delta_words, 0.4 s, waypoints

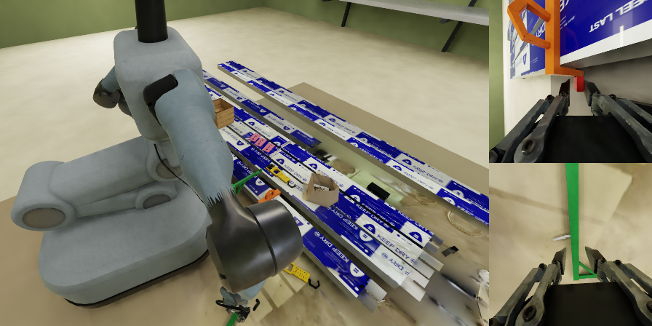R -38 924 162, -10 99 -12, 81 1 -58, 39. L -390 931 1171, -5 67 74, 45 67 -58, 23. Camera 973, 0 71 71, 100 0 0

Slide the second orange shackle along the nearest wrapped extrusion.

R left 7 down 32 near 9 tipaway 0 open 1 L left 4 up 59 near 5 tipnear 7 ccw 5 tipright 9 open 5
